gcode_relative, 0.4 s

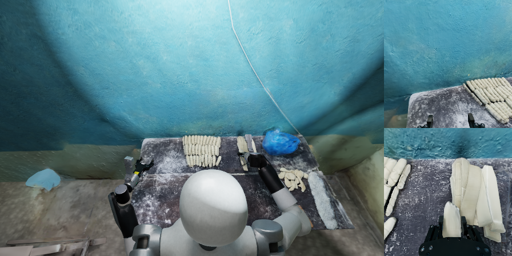R 580 -319 77, 67 -2 -74, -3 -100 0, 36. L 458 335 213, 92 -27 -28, -26 -96 5, 69. Camera -90 49 1144, 66 0 -76, -2 -100 -1

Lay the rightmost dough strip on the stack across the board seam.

T1 G91 G1 X-33.7 Y31.1 Z-0.3 A0.0 B-0.2 C1.1 S33.0
